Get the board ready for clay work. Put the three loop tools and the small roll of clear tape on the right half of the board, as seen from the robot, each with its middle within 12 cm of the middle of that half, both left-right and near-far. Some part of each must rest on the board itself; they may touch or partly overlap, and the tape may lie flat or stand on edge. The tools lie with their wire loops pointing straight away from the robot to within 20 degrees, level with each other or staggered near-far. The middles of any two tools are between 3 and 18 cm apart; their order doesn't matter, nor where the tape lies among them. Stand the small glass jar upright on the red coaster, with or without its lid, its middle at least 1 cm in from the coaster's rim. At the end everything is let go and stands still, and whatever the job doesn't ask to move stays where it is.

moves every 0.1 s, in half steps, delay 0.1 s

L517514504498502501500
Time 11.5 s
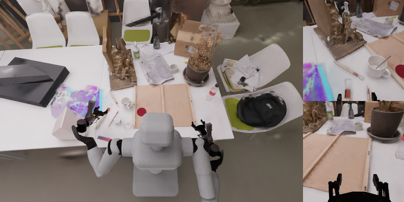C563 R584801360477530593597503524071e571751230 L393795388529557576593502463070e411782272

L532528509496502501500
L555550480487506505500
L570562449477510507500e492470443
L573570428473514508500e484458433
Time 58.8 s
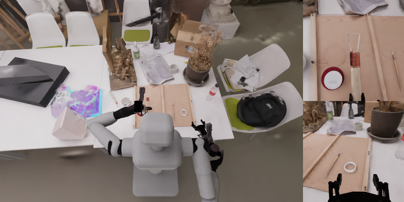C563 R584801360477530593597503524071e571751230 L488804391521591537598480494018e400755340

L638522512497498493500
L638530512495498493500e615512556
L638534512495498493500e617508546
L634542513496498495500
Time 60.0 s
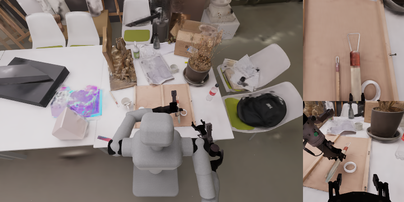C563 R584801360477530593597503524071e571751230 L555832398529590533595470499018e460762354

L499528498
L500512500
L501504502
L501502502
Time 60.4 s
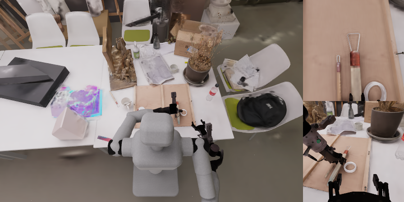C563 R584801360477530593597503524071e571751230 L555837398529590532595470499018e461762353

hold
hold
hold
hold
L500500500500502500514
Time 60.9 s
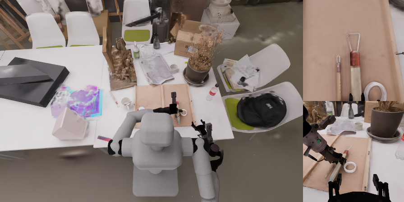C563 R584801360477530593597503524071e571751230 L555837398529590533595470499018e461762353

L500500500500502500514
L500500500498500501510
hold
hold
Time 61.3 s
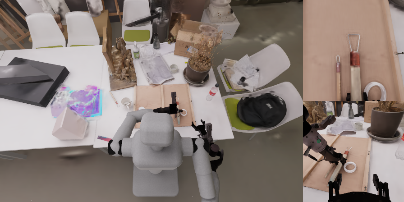C563 R584801360477530593597503524071e571751230 L555837398529590532595470499031e461761353

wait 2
L490478502
L480456504
L452442526
L425442543502502499500
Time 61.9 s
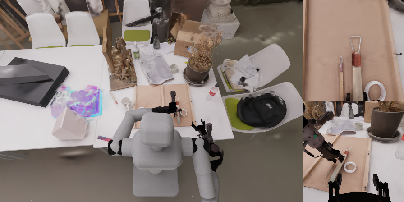C563 R584801360477530593597503524071e571751230 L552832398528591532596471499031e457760355

L394452559503498501495
L384458561503496501495e406494503
L375464560501494504500e410498495
L376470556500492504500
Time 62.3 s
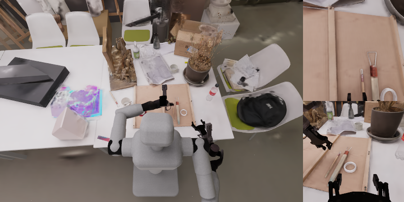C563 R584801360477530593597503524071e571751230 L531822409527591533596472499027e440757358

L375474554500492506500
L373474555502490506500
L372478551500488506500
L370480547498488507500e438492479
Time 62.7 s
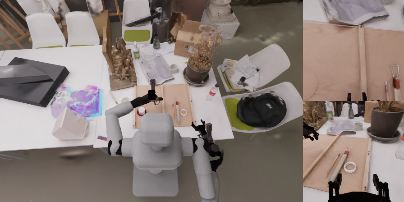C563 R584801360477530593597503524071e571751230 L503817421520592534597477506026e423754356

L369482544499486509500e444496477
L370486541498482507500
L370490536497482508500
L366490536495480509500
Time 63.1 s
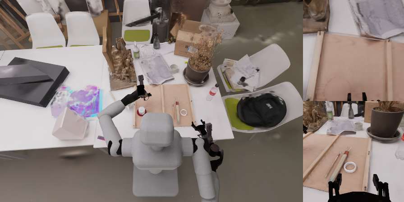C563 R584801360477530593597503524071e571751230 L480815428512593535597482515026e413752352

L365494534493478509500
L364494532494478507500
L365498528494478507500e474494484
L364500526492478507500e480498487
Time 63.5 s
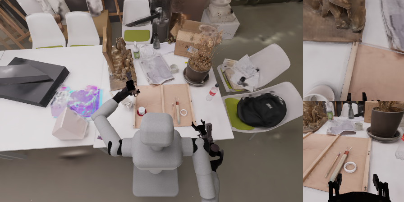C563 R584801360477530593597503524071e571751230 L453814434502595531595489529026e406748350

L368510520491478506500
L365512517491478506500
L363518513493480503500
L364524511493480503500
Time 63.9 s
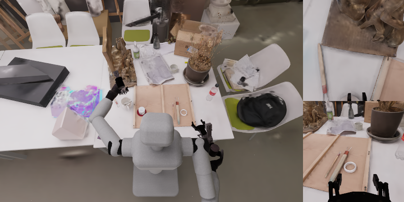C563 R584801360477530593597503524071e571751230 L427816438494597525590495543026e403747348

L373538505493482505500
L389548501495486504500e510512503
L426558497496492501500e517520504
L455564494497494499500
